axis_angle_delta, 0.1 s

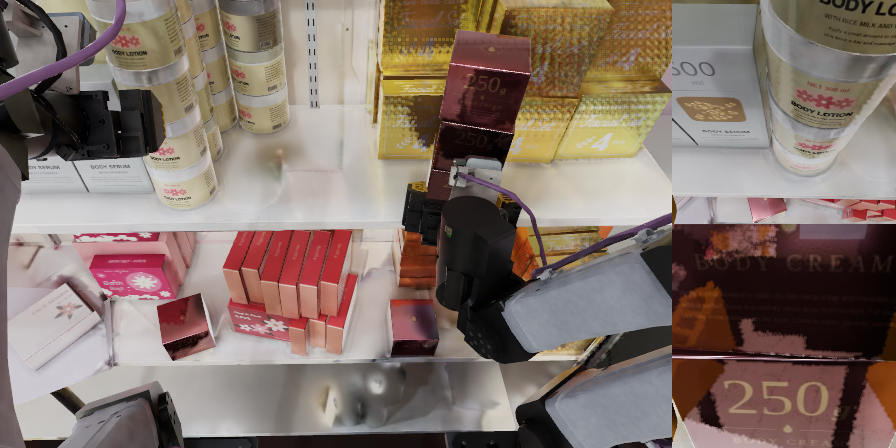R 315 -159 45, 97 -20 -11, -20 -98 0, 92. L 273 269 199, 82 1 -58, 2 -100 2, 93. Camera -152 23 498, 67 -1 -74, -2 -100 0

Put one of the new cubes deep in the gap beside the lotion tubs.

right position: -3.4 0.1 -1.1; rotation: -0.23 0.97 0.01 7.9; gripper: 9.3
left position: 0.0 0.0 0.0
